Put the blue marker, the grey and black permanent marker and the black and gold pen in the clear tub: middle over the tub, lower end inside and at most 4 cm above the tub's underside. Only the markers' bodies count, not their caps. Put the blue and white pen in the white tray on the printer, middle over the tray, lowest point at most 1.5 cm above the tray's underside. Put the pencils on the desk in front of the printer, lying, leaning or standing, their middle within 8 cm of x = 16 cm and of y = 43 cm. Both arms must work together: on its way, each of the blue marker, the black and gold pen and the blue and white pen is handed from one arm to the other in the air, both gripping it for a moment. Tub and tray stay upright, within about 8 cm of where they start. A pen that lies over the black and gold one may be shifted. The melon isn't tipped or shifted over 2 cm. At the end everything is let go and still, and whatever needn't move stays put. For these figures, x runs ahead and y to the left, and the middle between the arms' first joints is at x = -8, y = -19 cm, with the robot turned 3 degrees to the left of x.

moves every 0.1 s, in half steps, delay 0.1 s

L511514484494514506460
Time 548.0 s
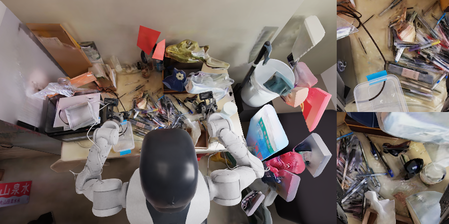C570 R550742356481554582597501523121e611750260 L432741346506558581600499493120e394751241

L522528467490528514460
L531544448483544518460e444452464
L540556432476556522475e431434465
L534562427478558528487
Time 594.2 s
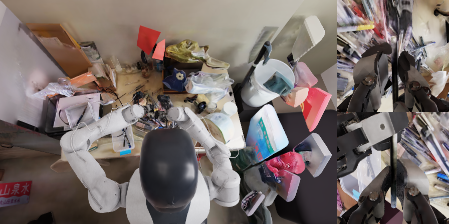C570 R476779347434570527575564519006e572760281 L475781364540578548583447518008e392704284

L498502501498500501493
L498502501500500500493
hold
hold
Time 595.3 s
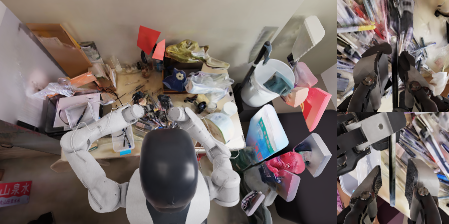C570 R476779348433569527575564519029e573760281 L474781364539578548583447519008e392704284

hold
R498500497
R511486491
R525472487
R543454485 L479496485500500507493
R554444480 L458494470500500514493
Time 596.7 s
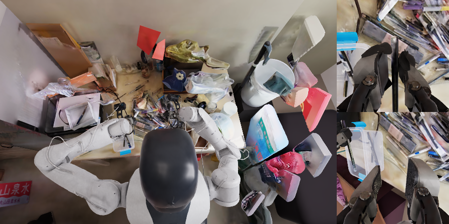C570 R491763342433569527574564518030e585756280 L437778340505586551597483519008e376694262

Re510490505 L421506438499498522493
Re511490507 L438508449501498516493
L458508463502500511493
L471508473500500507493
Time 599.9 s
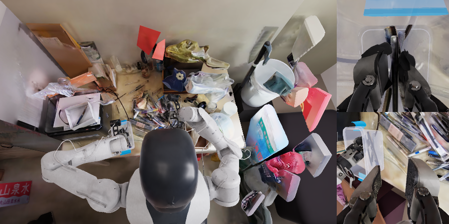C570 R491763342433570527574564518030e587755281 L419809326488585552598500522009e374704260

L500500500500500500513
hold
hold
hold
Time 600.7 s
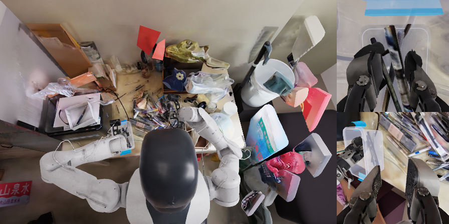C570 R491763342433570527574564518030e587755281 L419806326489585552598500522024e374703258

L499378503
L501384506
L500402504
L498432501
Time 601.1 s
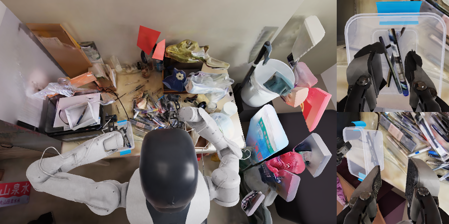C570 R491763342433570527574564518030e587755281 L419785326489585551598500522024e371694250

L498450504
L498476501
L498492501
hold
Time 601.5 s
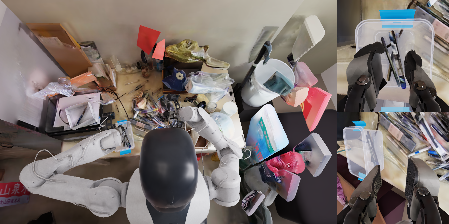C570 R491763342433570527574564518030e587755281 L419777326489584552598500522024e371688248

hold
hold
hold
hold
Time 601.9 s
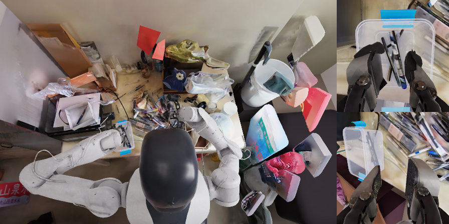C570 R491763342433570527574564518030e587755281 L419777326489584552598500522024e371688248

hold
hold
hold
hold
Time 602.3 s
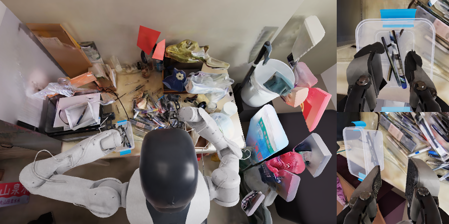C570 R491763342433570527574564518030e587755281 L419777326489585552598500522024e371688248

hold
hold
hold
hold
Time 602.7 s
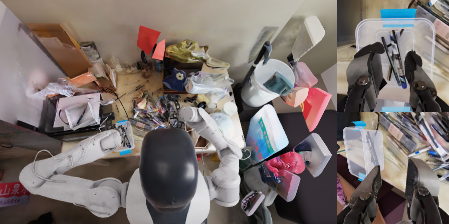C570 R491763342433570527574564518030e587755281 L419777326489585552598500522024e371688248

done
